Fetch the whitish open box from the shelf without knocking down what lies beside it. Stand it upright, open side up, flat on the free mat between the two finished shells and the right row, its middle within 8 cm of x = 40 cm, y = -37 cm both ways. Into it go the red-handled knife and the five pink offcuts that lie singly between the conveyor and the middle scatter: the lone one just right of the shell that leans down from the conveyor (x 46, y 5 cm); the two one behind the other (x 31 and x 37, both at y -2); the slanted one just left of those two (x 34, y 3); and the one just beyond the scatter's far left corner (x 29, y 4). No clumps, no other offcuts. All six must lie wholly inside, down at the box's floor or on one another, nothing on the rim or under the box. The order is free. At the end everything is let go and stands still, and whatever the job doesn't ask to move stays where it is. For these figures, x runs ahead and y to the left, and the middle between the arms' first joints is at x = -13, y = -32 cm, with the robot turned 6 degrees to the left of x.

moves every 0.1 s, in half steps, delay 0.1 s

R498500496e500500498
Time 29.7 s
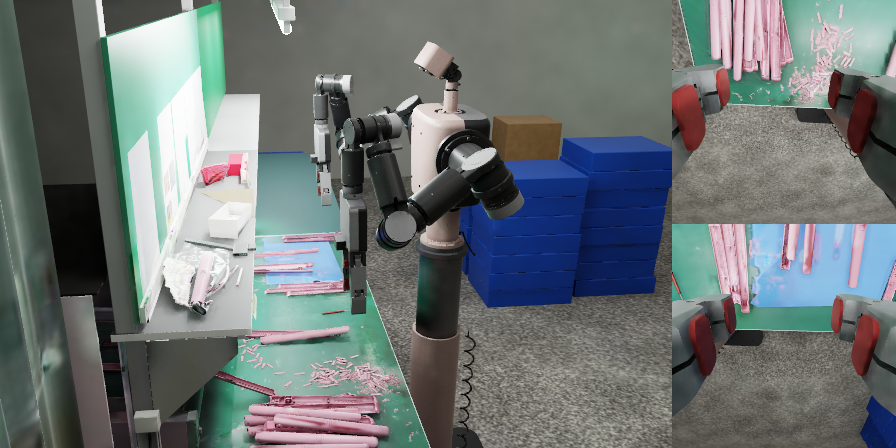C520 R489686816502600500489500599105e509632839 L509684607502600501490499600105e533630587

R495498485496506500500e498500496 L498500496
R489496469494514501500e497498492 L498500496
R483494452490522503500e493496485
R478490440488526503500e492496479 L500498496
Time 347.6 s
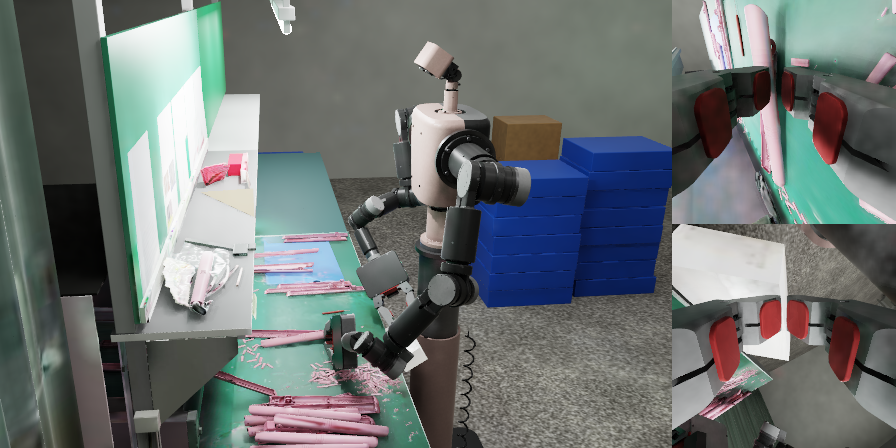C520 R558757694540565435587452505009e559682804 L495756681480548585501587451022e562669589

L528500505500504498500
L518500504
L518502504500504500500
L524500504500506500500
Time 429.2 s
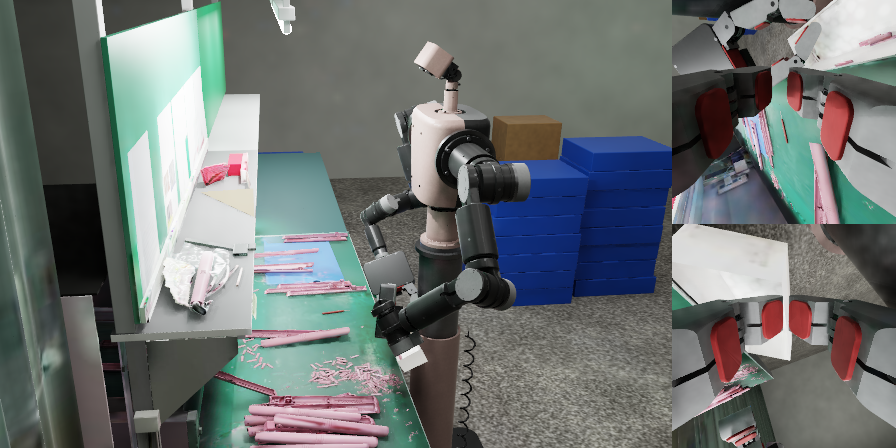C520 R557759694530569434593464505009e570684805 L538734682512549586484587453023e574657568

hold
hold
hold
hold
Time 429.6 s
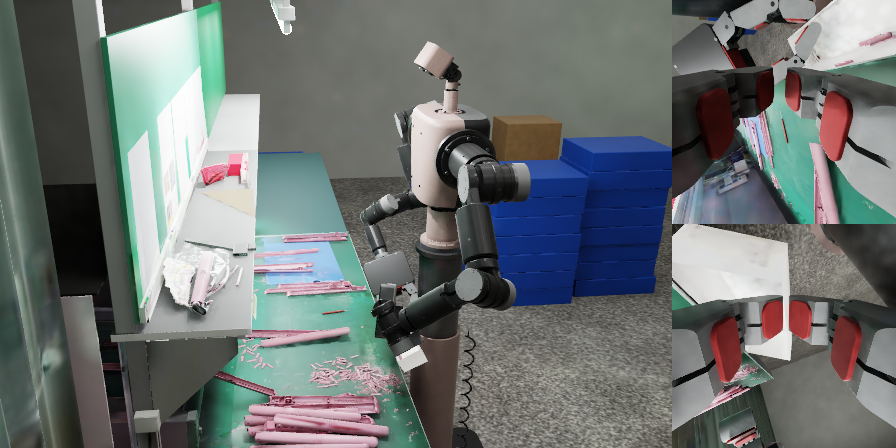C520 R557759694530569434593464505009e570684805 L538734682512549586484587453022e574657568

hold
hold
hold
hold
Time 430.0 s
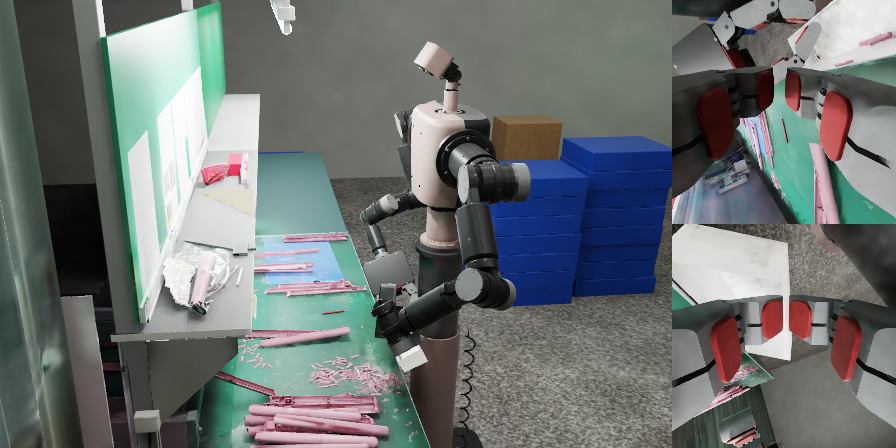C520 R557759694530569434593464505009e570684805 L538734682512549586484587453021e574657568

hold
hold
hold
hold
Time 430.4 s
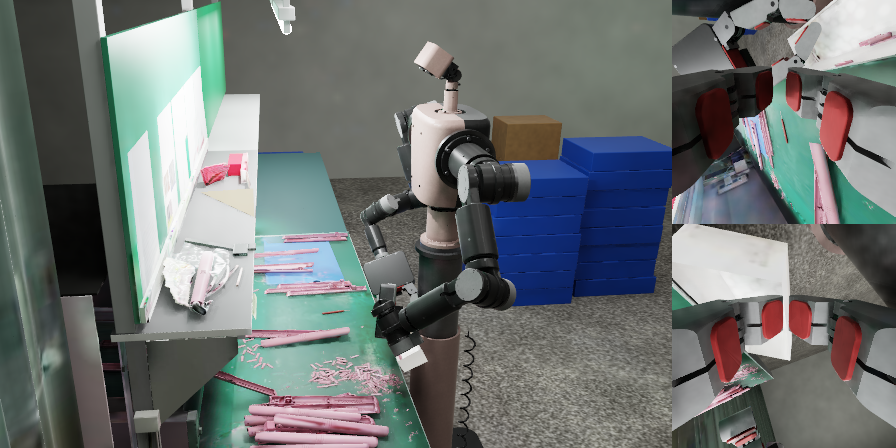C520 R557759694530569434593464505009e570684805 L538734682512549586484587453021e574657568

hold
hold
hold
hold
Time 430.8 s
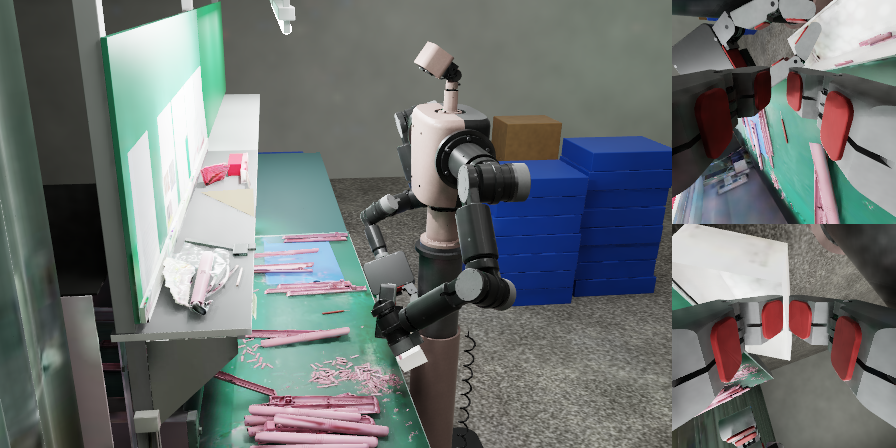C520 R557759694530569434593464505009e570684805 L538734682512549586484587453022e574657568

hold
hold
hold
hold
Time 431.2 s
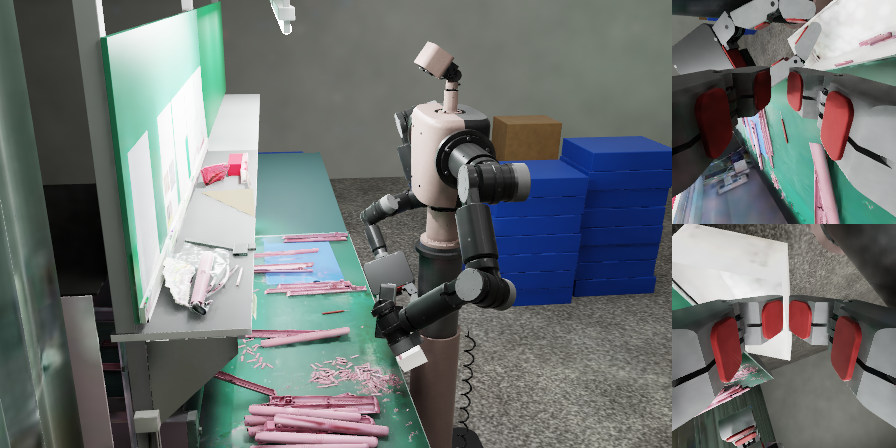C520 R557759694530569434593464505009e570684805 L538734682512549586484587453023e574657568

hold
hold
hold
hold
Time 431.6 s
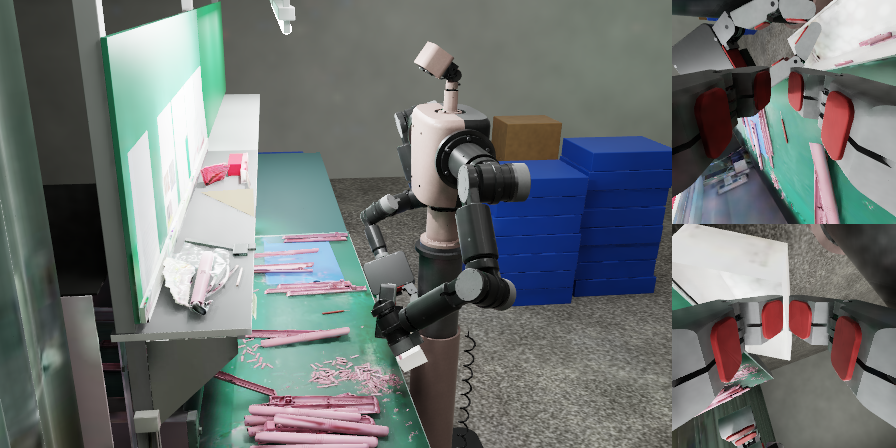C520 R557759694530569434593464505009e570684805 L538734682512549586484587453023e574657568

hold
R500498502
R500494500
R500494500
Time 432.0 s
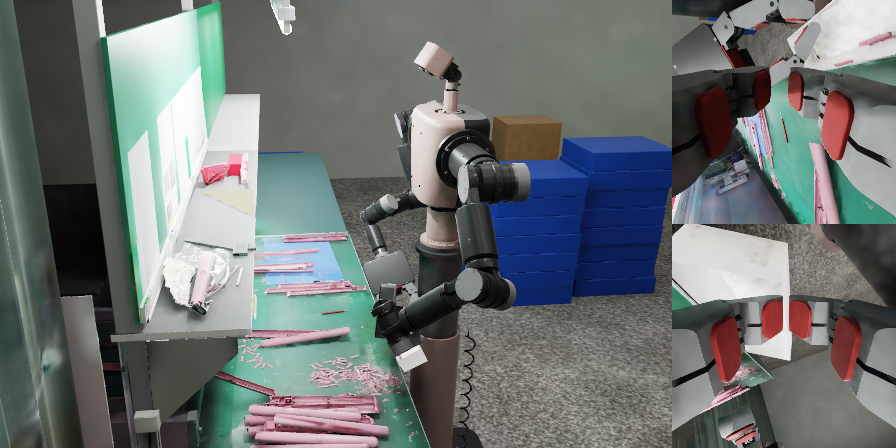C520 R557758694530569434593464505009e570684805 L538734682512549586484587453024e574657568

R500494500
R500496500
hold
hold
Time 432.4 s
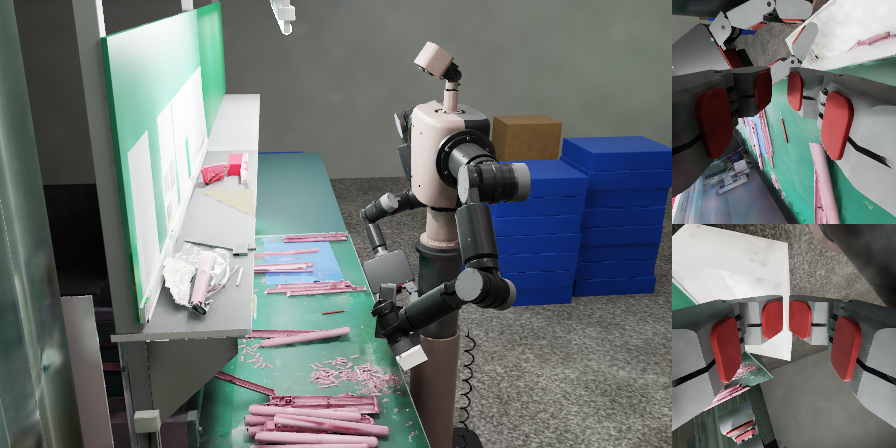C520 R557757694530569434593464505009e570684805 L538734682512549586484587453024e574657568

hold
hold
hold
hold
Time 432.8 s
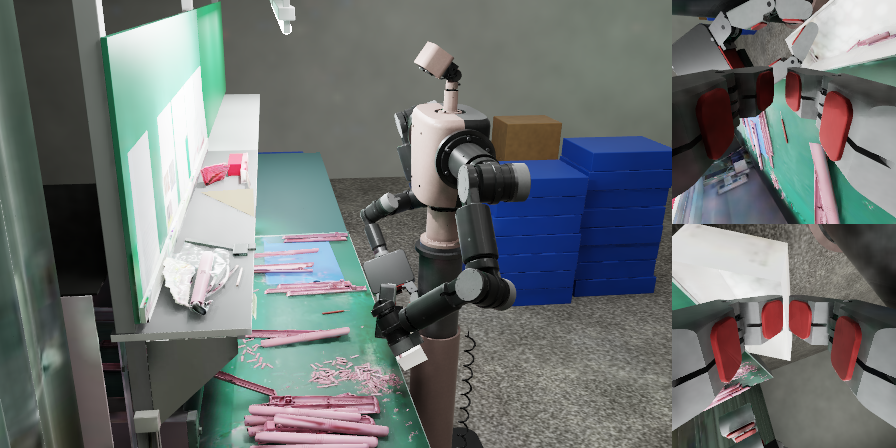C520 R557757694530569434593464505009e570684805 L538734682512549586484587453021e574657568

hold
hold
hold
hold
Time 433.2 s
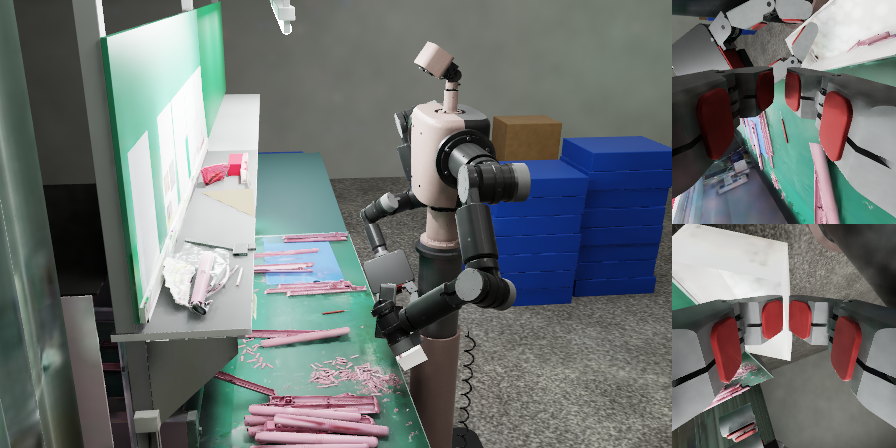C520 R557757694530569434593464505009e570684805 L538734682512549586484587453020e574657568

hold
hold
hold
hold
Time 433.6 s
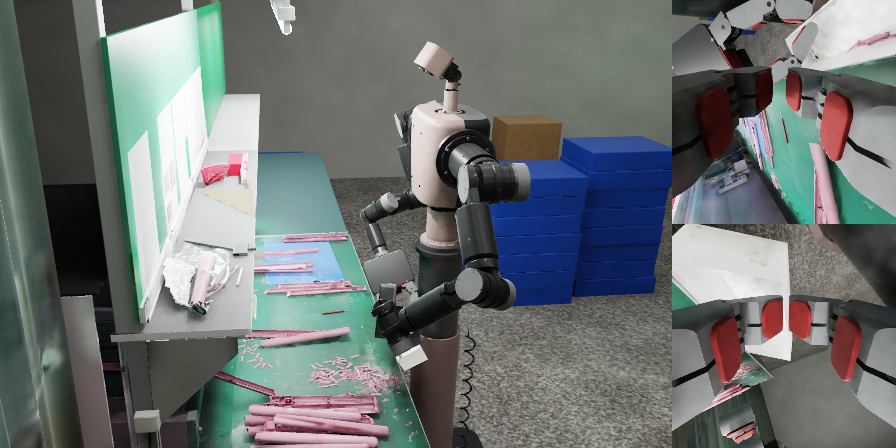C520 R557757694530569434593464505009e570684805 L538734682512549586484587453022e574657568

hold
hold
hold
hold
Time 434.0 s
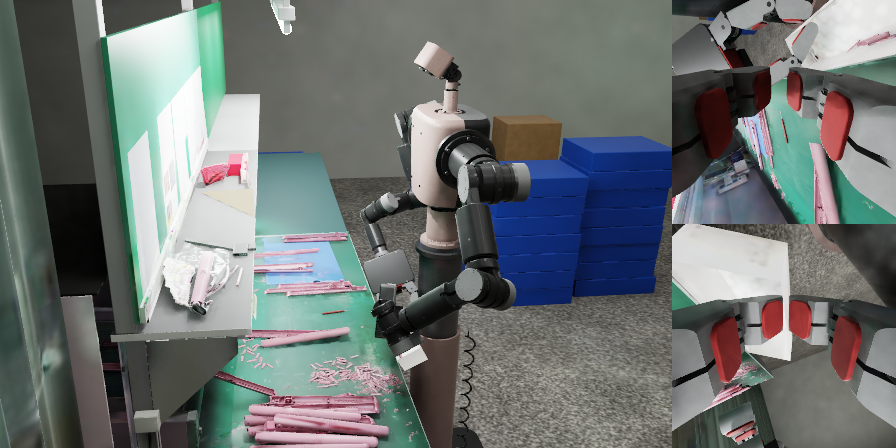C520 R557757694530569434593464505009e570684805 L538734682512549586484587453023e574657568

hold
hold
hold
hold
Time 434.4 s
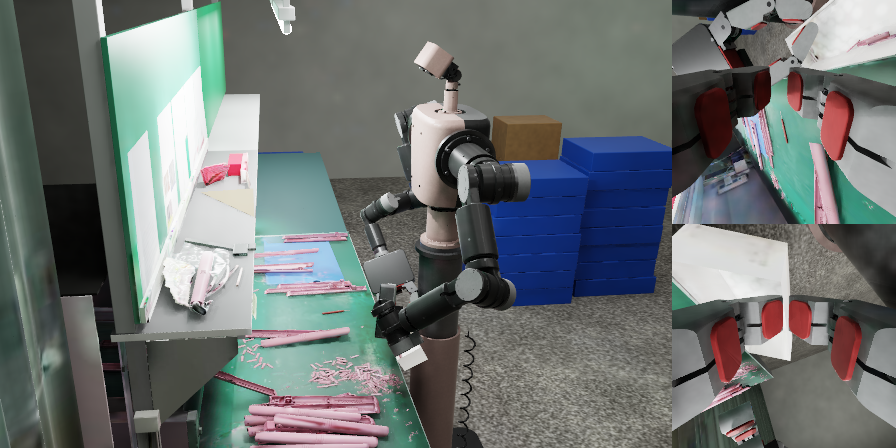C520 R557757694530569434593464505009e570684805 L538734682512549586484587453024e574657568

hold
hold
hold
hold
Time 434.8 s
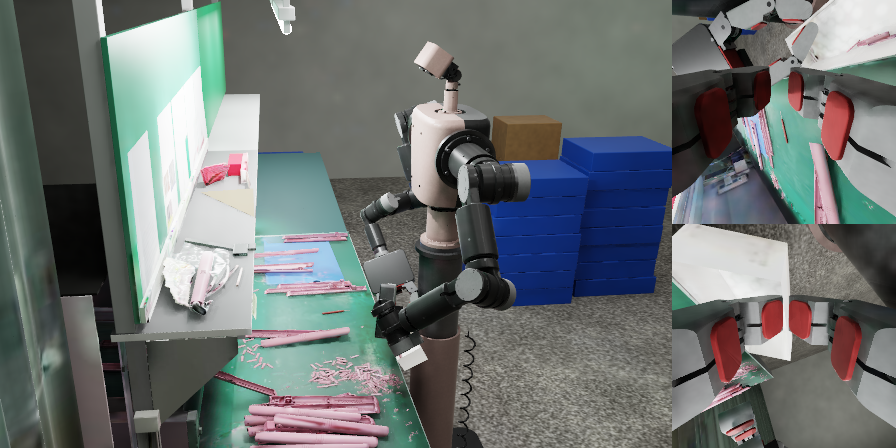C520 R557757694530569434593464505009e570684805 L538734682512549586484587453024e574657568

hold
hold
hold
hold
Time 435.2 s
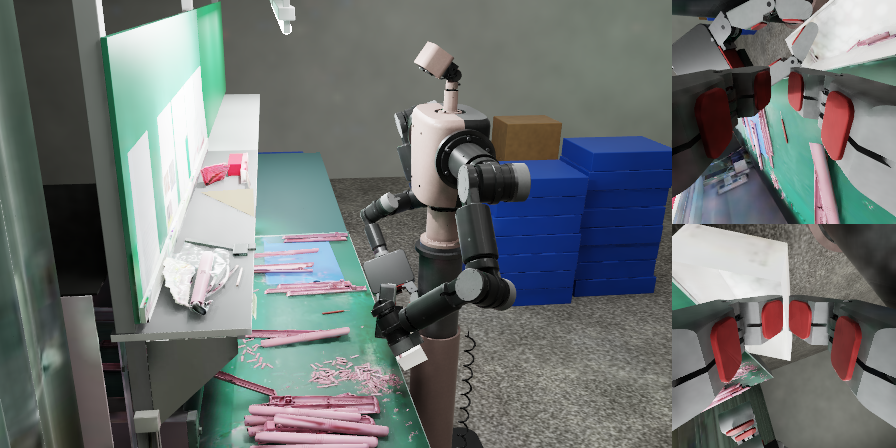C520 R557757694530569434593464505009e570684805 L538734682512549586484587453024e574657568

hold
hold
hold
hold
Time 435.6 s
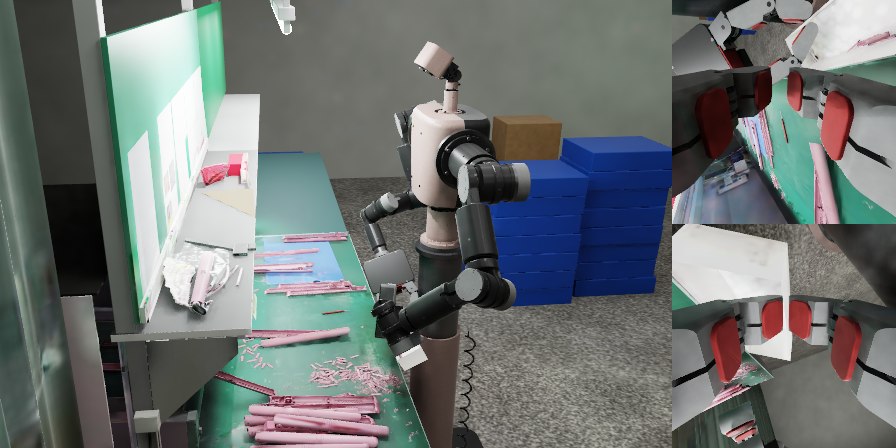C520 R557757694530569434593464505009e570684805 L538734682512549586484587453024e574657568

hold
hold
hold
hold
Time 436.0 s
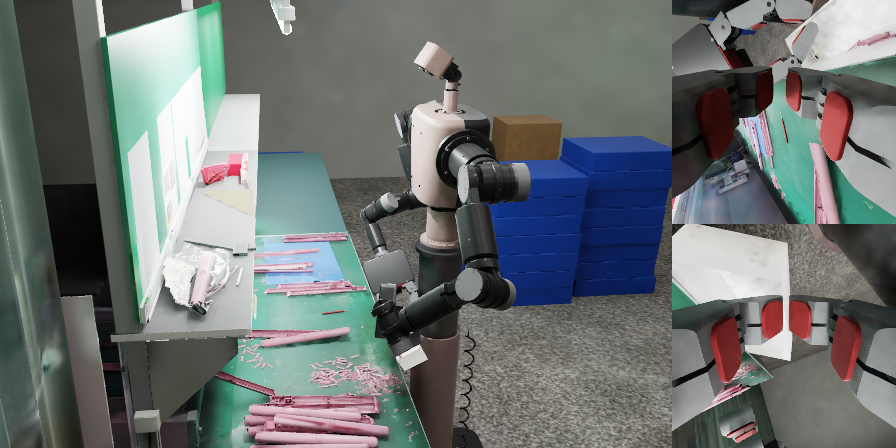C520 R557757694530569434593464505009e570684805 L538734682512549586484587453023e574657568

hold
hold
hold
hold
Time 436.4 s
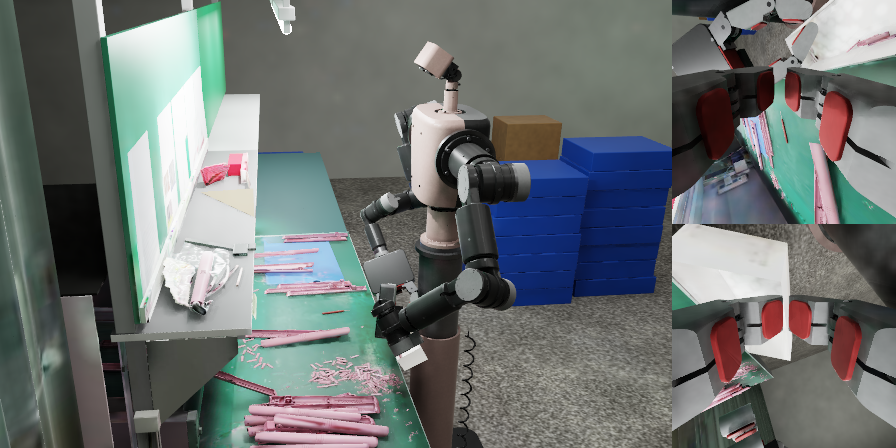C520 R557757694530569434593464505009e570684805 L538734682512549586484587453020e574657568

hold
hold
hold
hold
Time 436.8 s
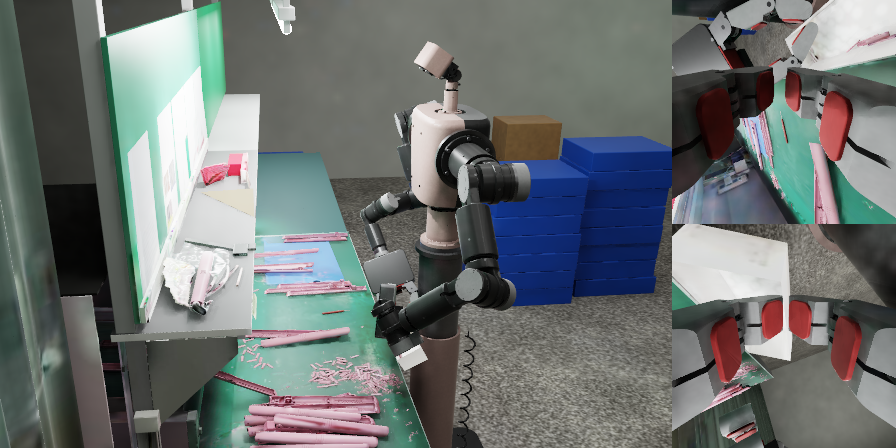C520 R557757694530569434593464505009e570684805 L538734682512549586484587453021e574657568

hold
hold
hold
hold
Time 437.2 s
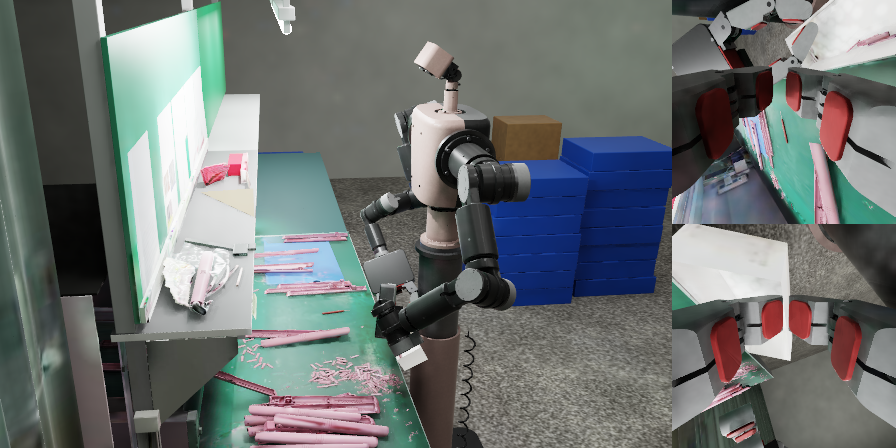C520 R557757694530569434593464505009e570684805 L538734682512549586484587453021e574657568

hold
hold
hold
hold
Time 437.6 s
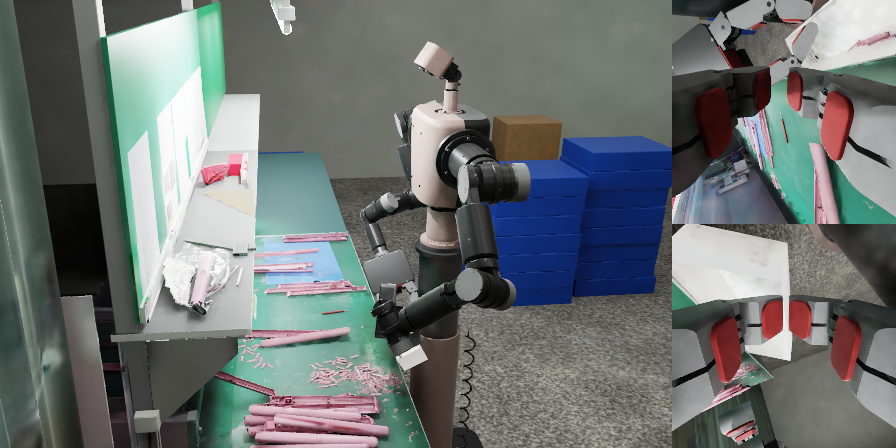C520 R557757694530569434593464505009e570684805 L538734682512549586484587453023e574657568

hold
hold
hold
hold
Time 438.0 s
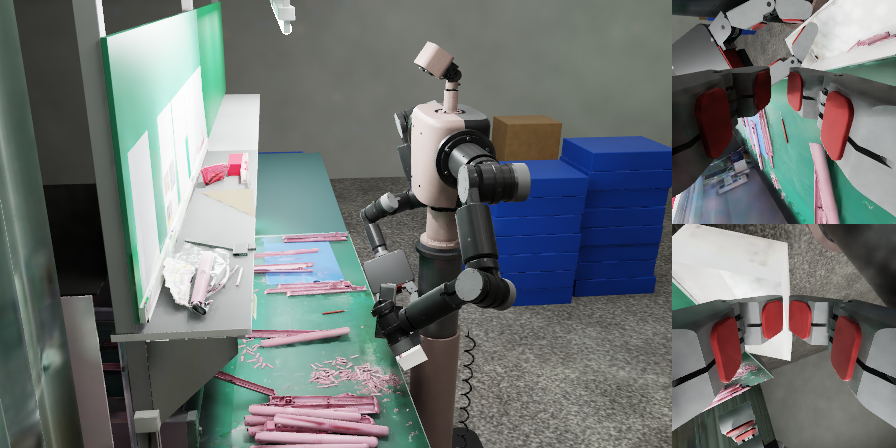C520 R557757694530569434593464505009e570684805 L538734682512549586484587453023e574657568

hold
hold
hold
hold
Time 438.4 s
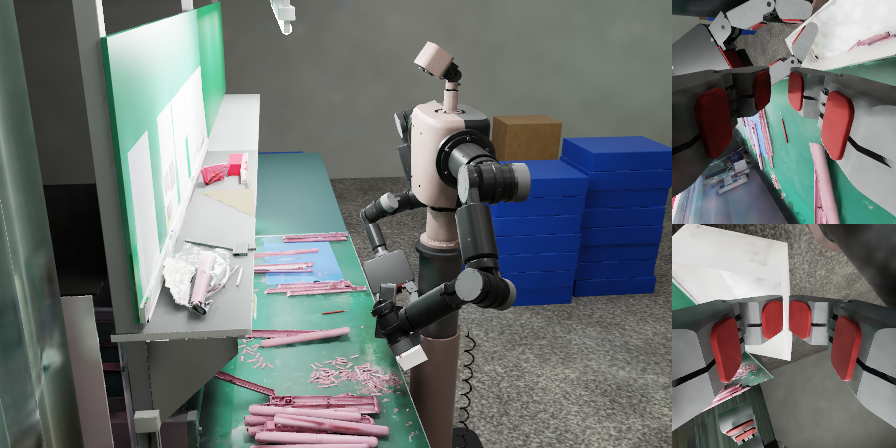C520 R557757694530569434593464505009e570684805 L538734682512549586484587453024e574657568

hold
hold
hold
hold
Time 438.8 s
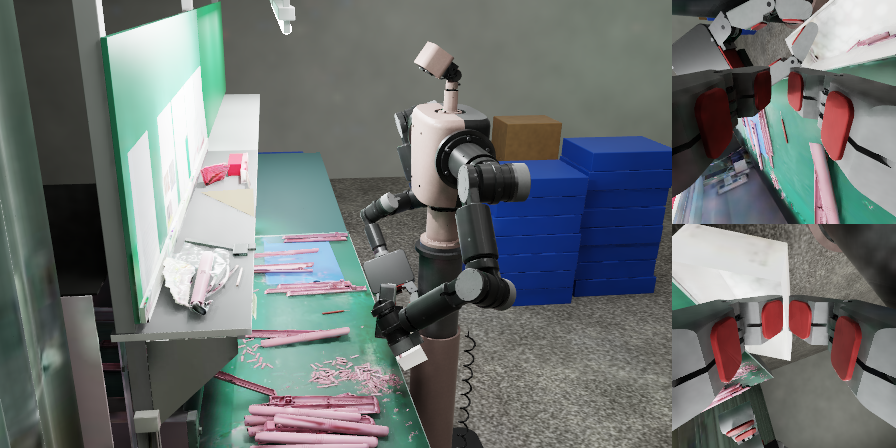C520 R557757694530569434593464505009e570684805 L538734682512549586484587453024e574657568

hold
hold
hold
hold
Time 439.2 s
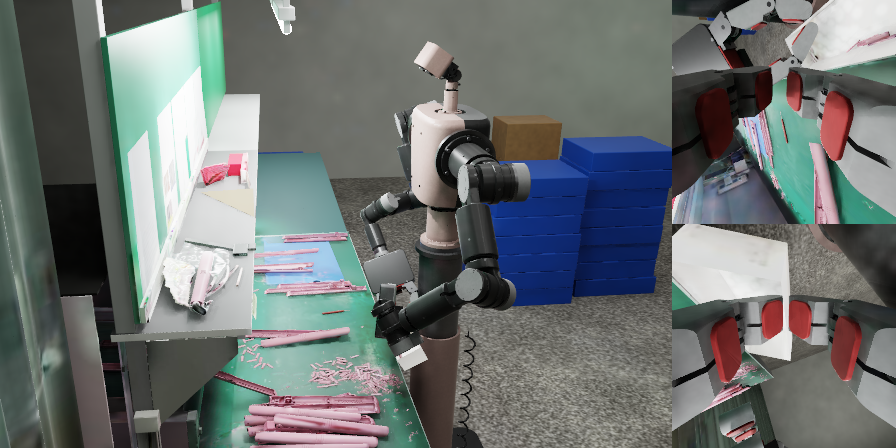C520 R557757694530569434593464505009e570684805 L538734682512549586484587453022e574657568

hold
hold
hold
hold
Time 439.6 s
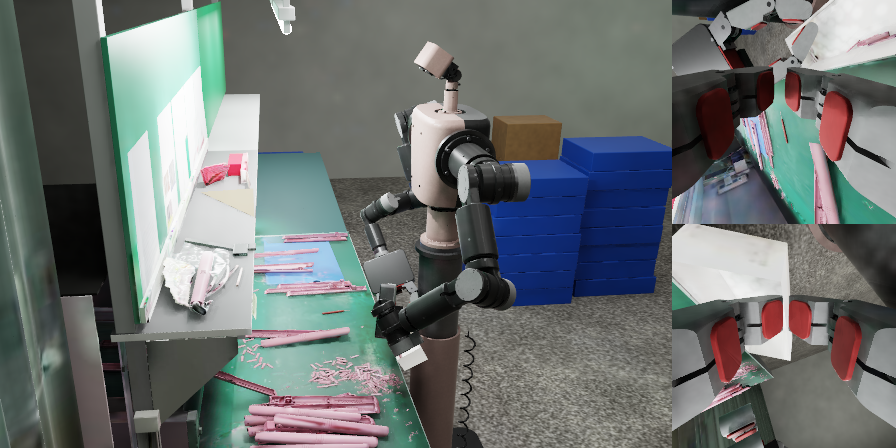C520 R557757694530569434593464505009e570684805 L538734682512549586484587453020e574657568

hold
hold
hold
hold
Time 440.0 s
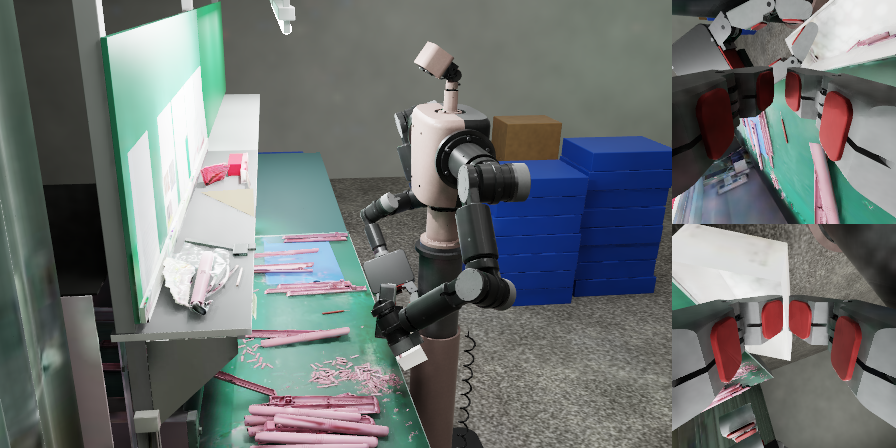C520 R557757694530569434593464505009e570684805 L538734682512549586484587453021e574657568

hold
hold
hold
hold
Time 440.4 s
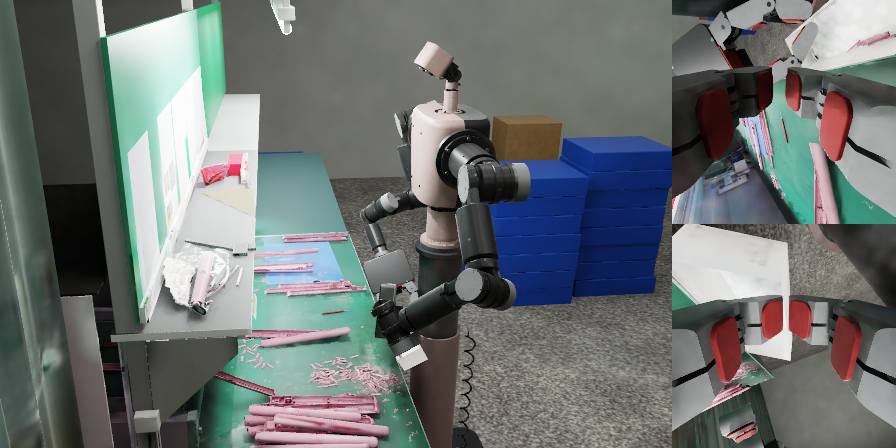C520 R557757694530569434593464505009e570684805 L538734682512549586484587453021e574657568

hold
hold
hold
hold
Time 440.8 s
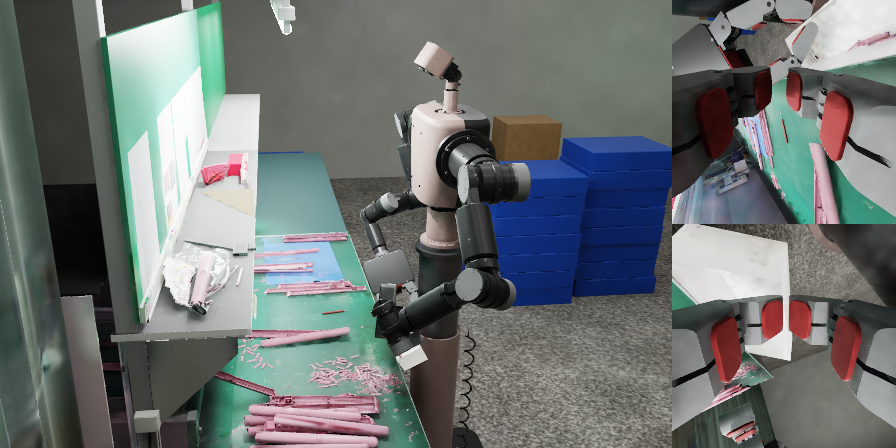C520 R557757694530569434593464505009e570684805 L538734682512549586484587453021e574657568

hold
hold
hold
hold
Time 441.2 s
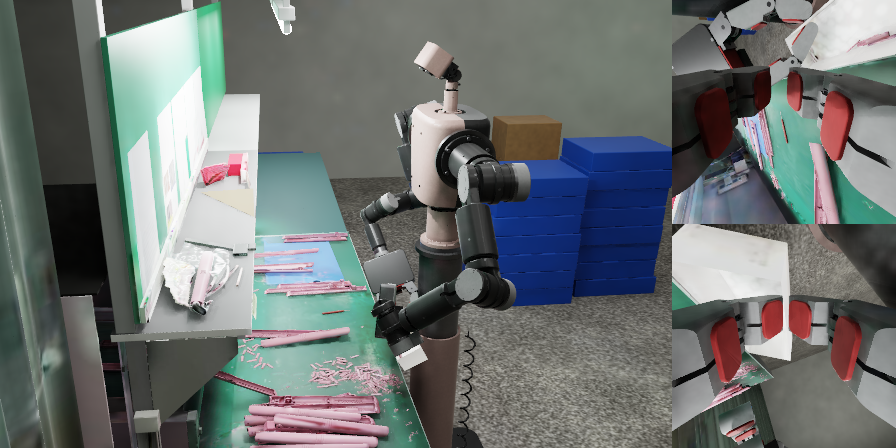C520 R557757694530569434593464505009e570684805 L538734682512549586484587453022e574657568

hold
hold
hold
hold
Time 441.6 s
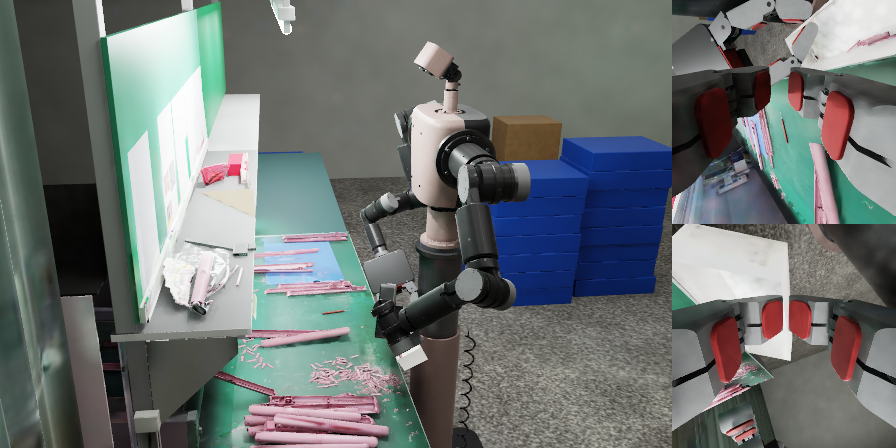C520 R557757694530569434593464505009e570684805 L538734682512549586484587453024e574657568

hold
hold
hold
hold
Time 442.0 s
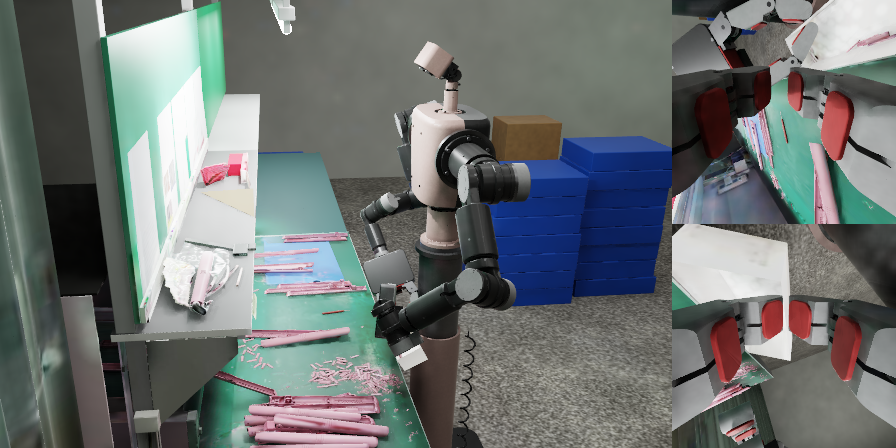C520 R557757694530569434593464505009e570684805 L538734682512549586484587453024e574657568

hold
hold
hold
hold
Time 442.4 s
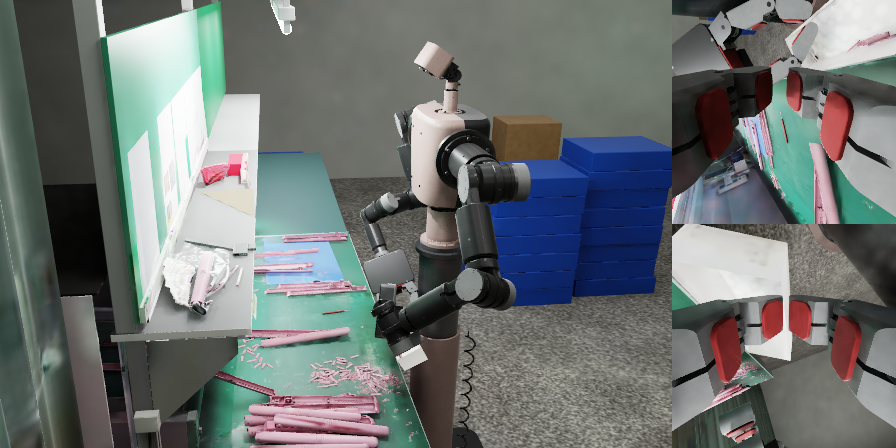C520 R557757694530569434593464505009e570684805 L538734682512549586484587453022e574657568

hold
hold
hold
hold
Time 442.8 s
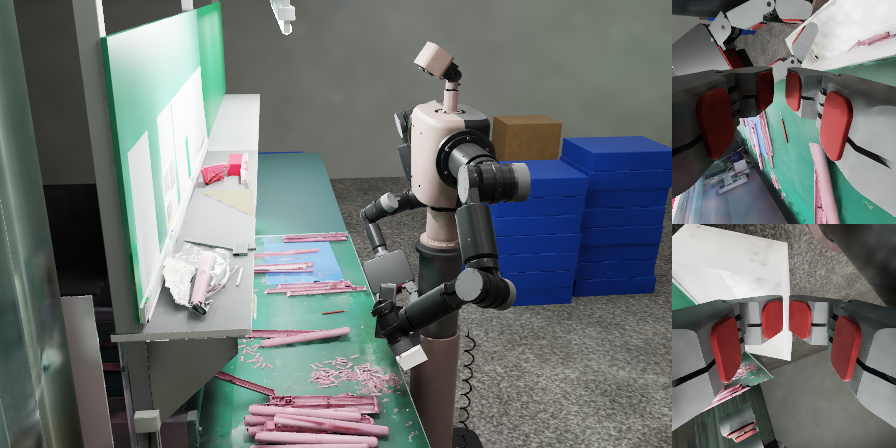C520 R557757694530569434593464505009e570684805 L538734682512549586484587453022e574657568

hold
hold
hold
hold
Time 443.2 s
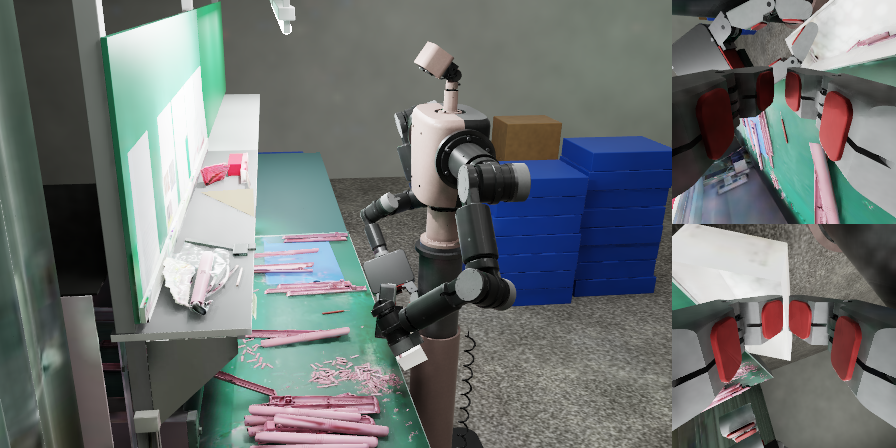C520 R557757694530569434593464505009e570684805 L538734682512549586484587453021e574657568

hold
hold
hold
hold
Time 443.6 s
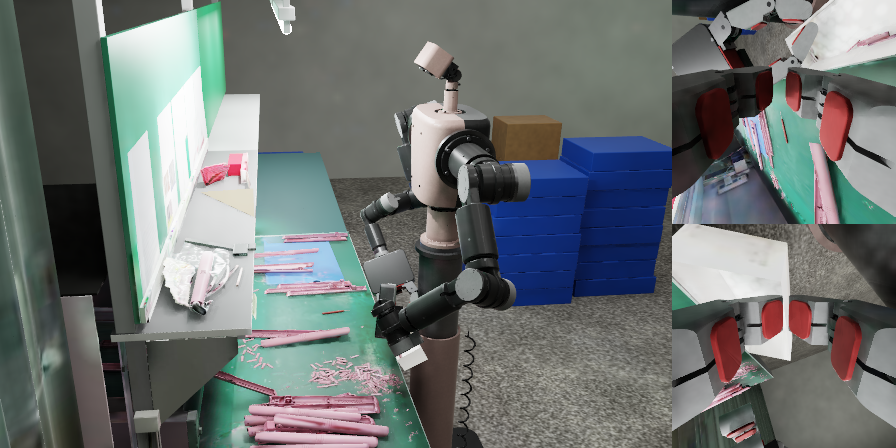C520 R557757694530569434593464505009e570684805 L538734682512549586484587453021e574657568

hold
hold
hold
hold
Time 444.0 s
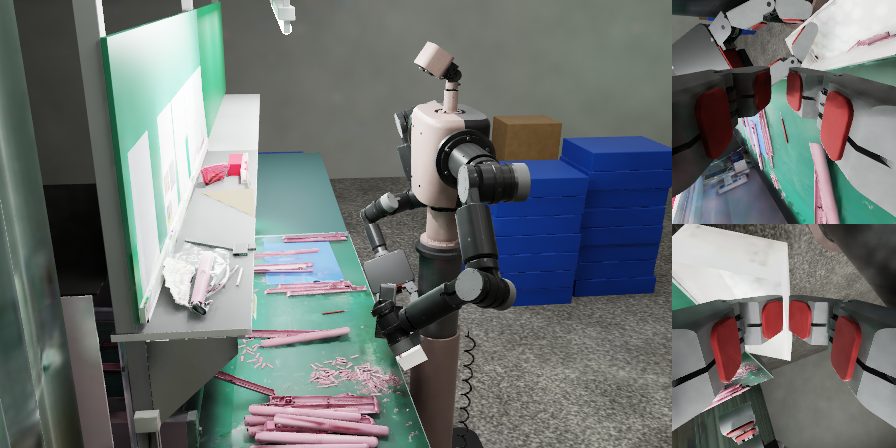C520 R557757694530569434593464505009e570684805 L538734682512549586484587453022e574657568

hold
hold
hold
hold
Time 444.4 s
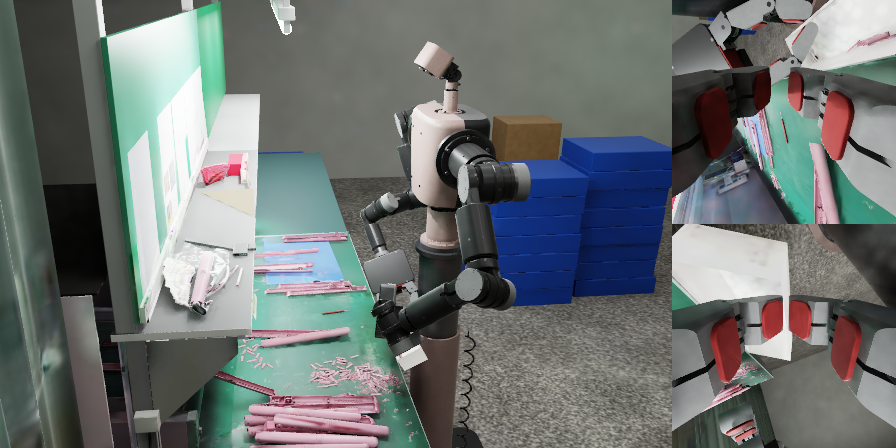C520 R557757694530569434593464505009e570684805 L538734682512549586484587453023e574657568

hold
hold
hold
hold
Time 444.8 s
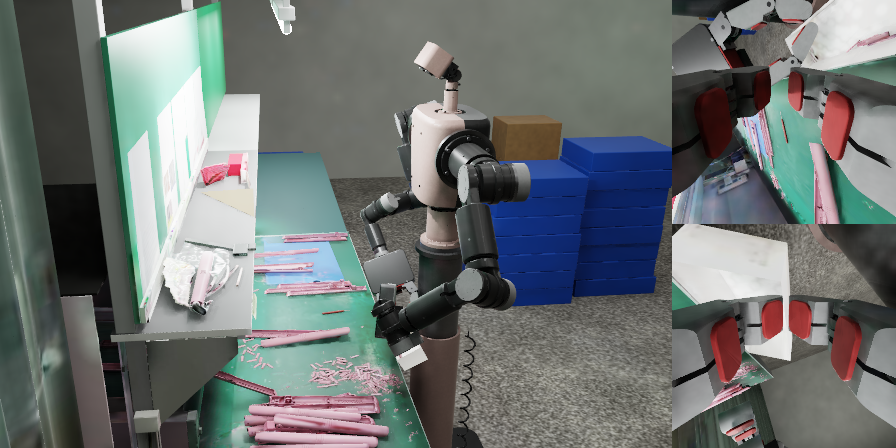C520 R557757694530569434593464505009e570684805 L538734682512549586484587453024e574657568

hold
hold
hold
hold
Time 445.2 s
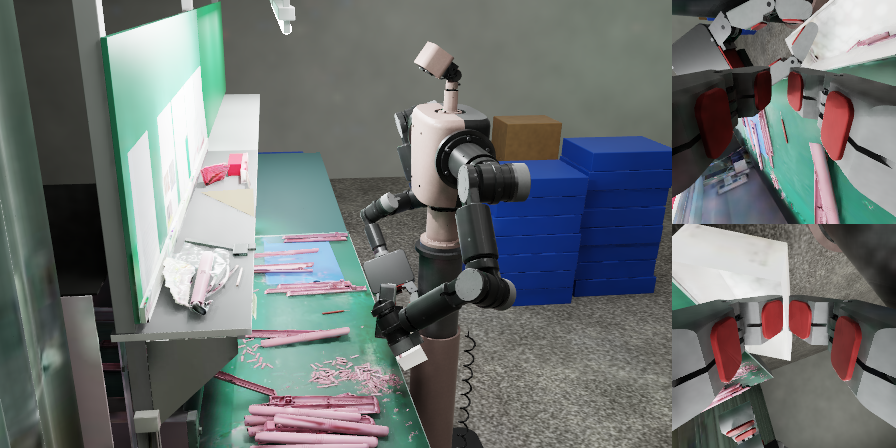C520 R557757694530569434593464505009e570684805 L538734682512549586484587453024e574657568

L487498489498494498500e503492494
L452490459492480495500e510472477
L411476423485466492500e520446460
L387458399483456492500e523424450
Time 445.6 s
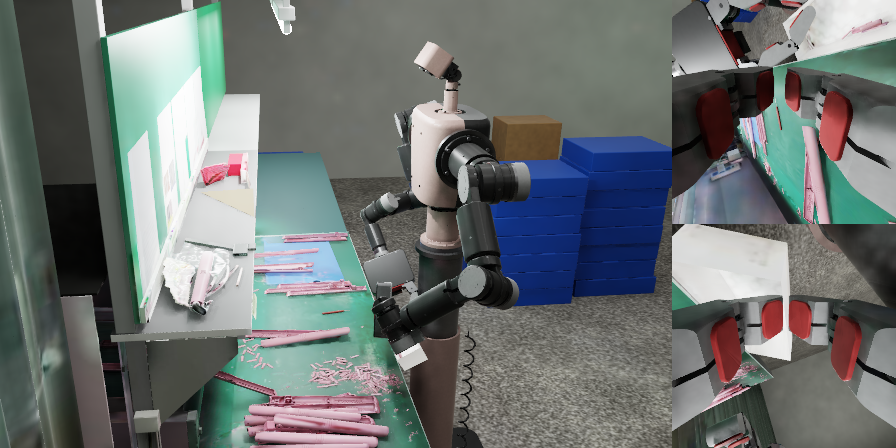C520 R557757694530569434593464505009e570684805 L530732676504552585492585448021e575652564

L382440392482454494500e521408450
L393426403484458494500e514400457
L413422427488464497500e509406471
L442436454492474497500e506424482
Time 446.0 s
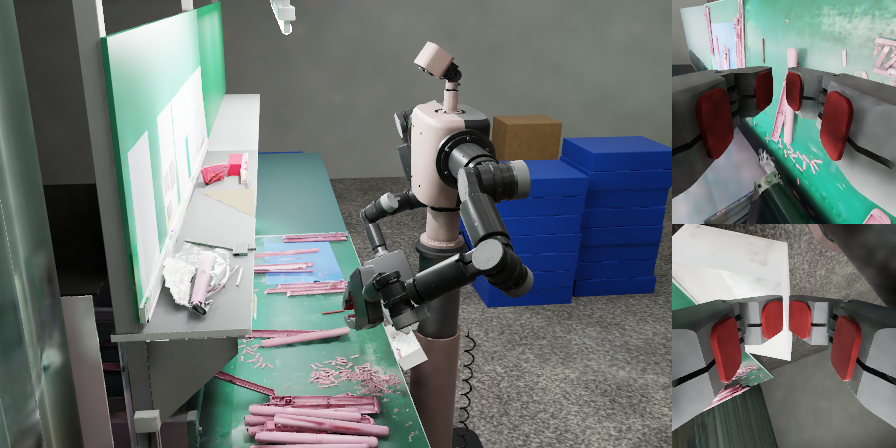C520 R557757694530569434593464505009e570684805 L506718655480562576515579440021e579634555

L470462479496486498500e499452492
L491486493e498482498
hold
hold
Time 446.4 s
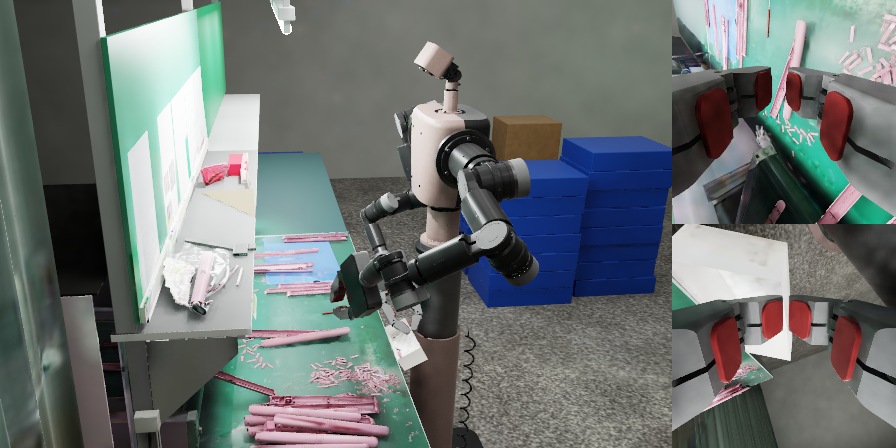C520 R557757694530569434593464505009e570684805 L500711651474564572522577440022e579625553

hold
hold
hold
hold
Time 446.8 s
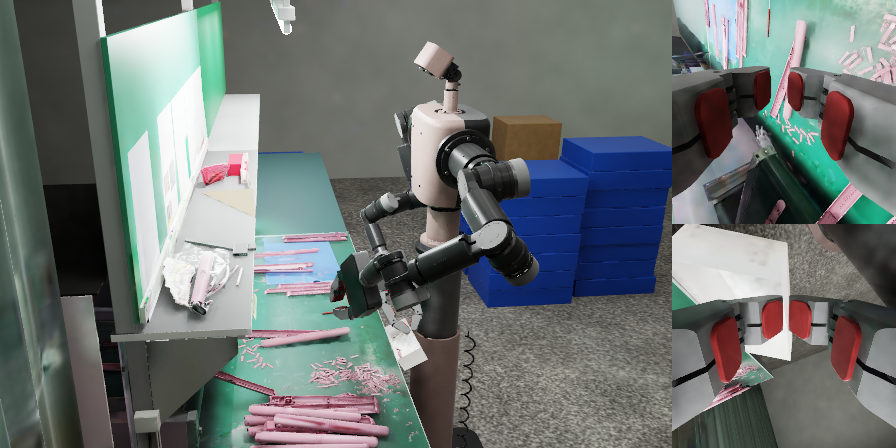C520 R557757694530569434593464505009e570684805 L500711651473564572522577440024e579625553

hold
R500490500500500496500 L500500500500500500520
R498482500 L500500500500500500519
R494476499500500496500 L500500500500500500522
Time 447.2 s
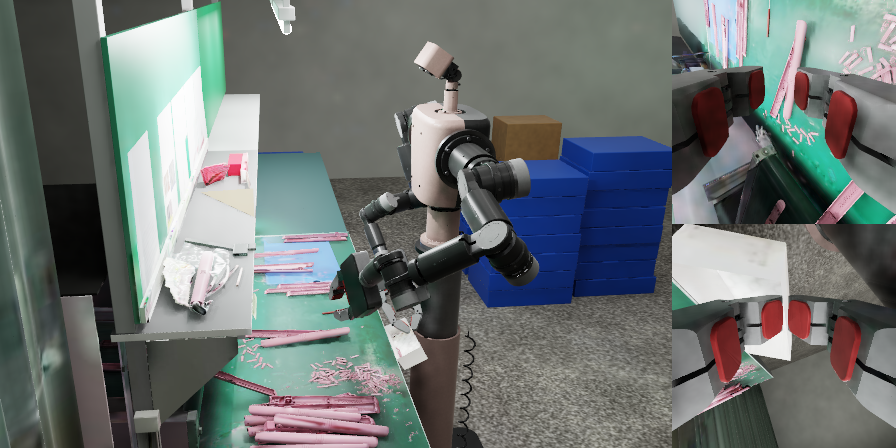C520 R557756695531569434593463505009e569683804 L500711651473564572522577440039e579625553

R494474501 L500500500500500500518
R492472499 L500500500500500500505
R492474499
R496482502
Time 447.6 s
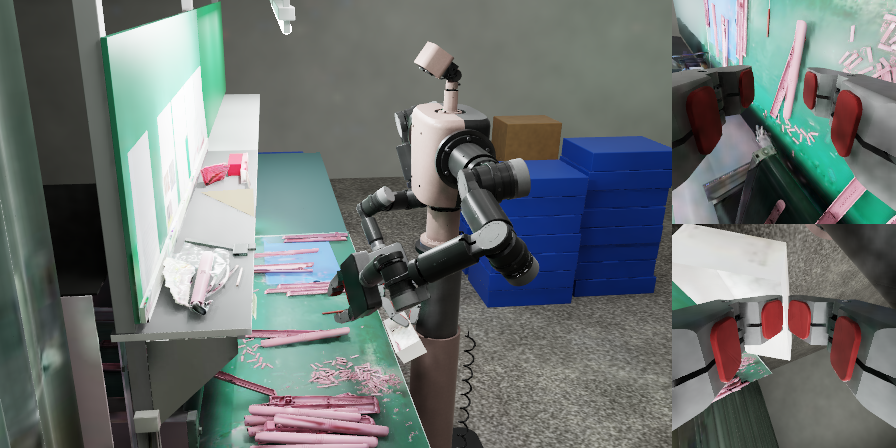C520 R556750695532568434592461505009e567683804 L500711651473564572522577440055e579625553

R494482503 L500500500500500500521
R491476505 L500500500500500500518
R491476505 L500500500500500500505
R489476505
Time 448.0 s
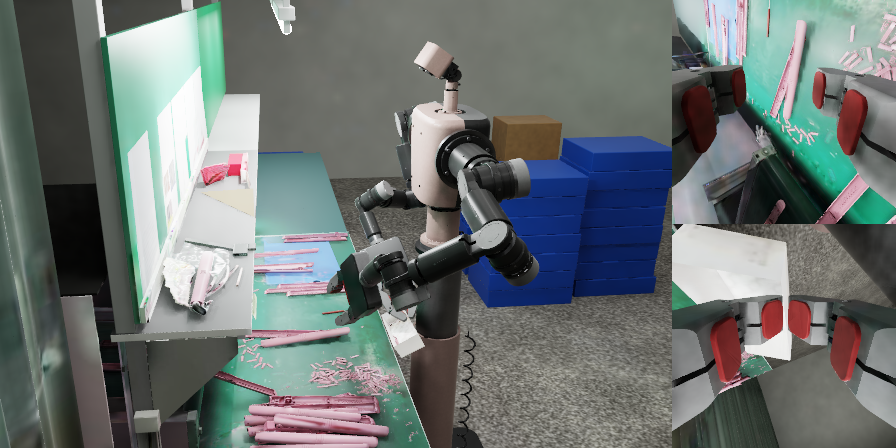C520 R555746695532568434592462505009e566683803 L500711651473564572522577440073e579625553

R489474505
R489474505
R494482503
R493484507 L500500500500500500520
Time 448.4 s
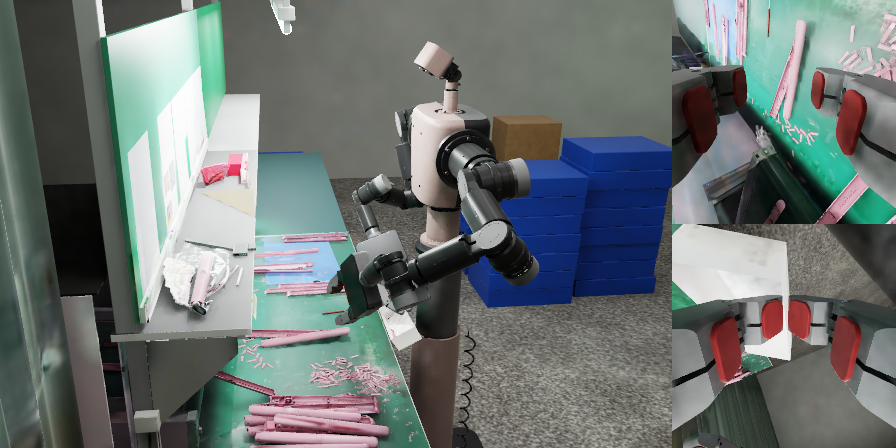C520 R553741697532568434592462505009e564683803 L500711651473564572522577440073e579625553

R489480511 L500500500500500500519
R487478511 L500500500500500500505
R487478513
R487480511
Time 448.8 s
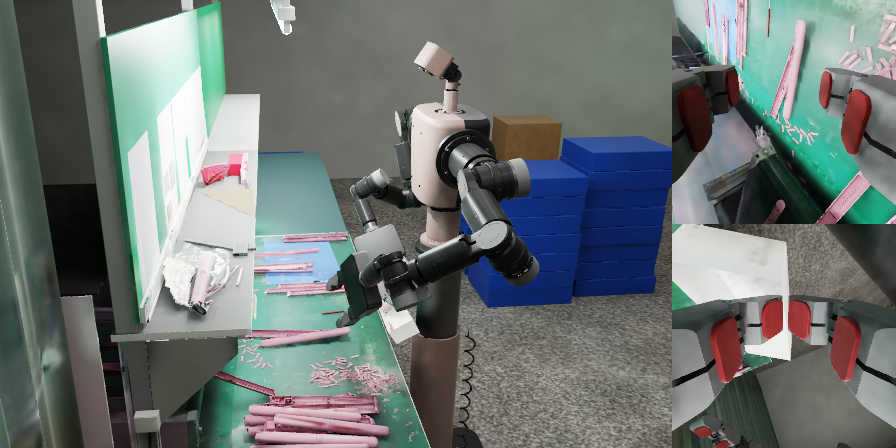C520 R551736698532568434592462506009e562683803 L500711651473564572522577440089e579625553

R487482509500500502500
R489484509
R495490506
R495490506 L500500500500500500519
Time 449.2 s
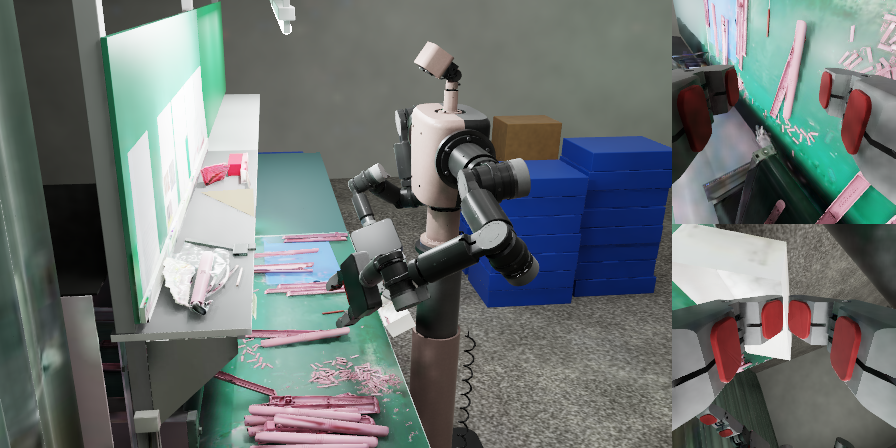C520 R548732700532568434592462506009e561682803 L500711651473564572522577440090e579625553

R493488507500502502500 L500500500500500500519
R491488505 L500500500500500500506
R493488505
R493490505
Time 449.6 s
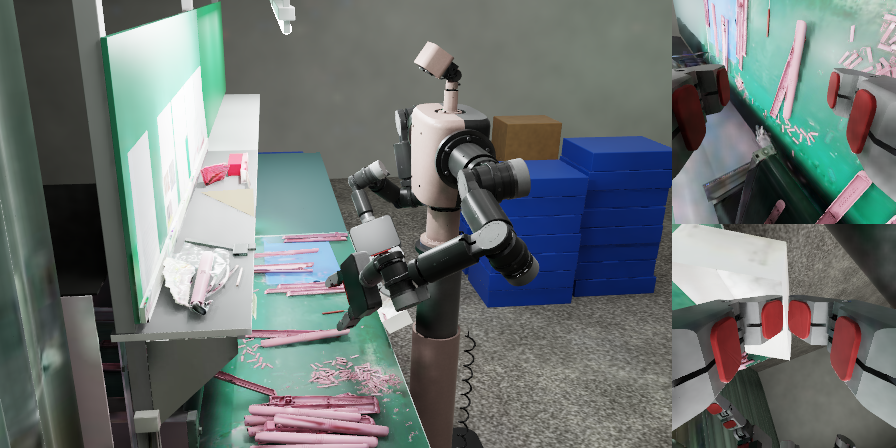C520 R547730702530568434593463505009e560682804 L500711651473564572522577440106e579625553

R493492505
R495492506
R496494504
R496494504
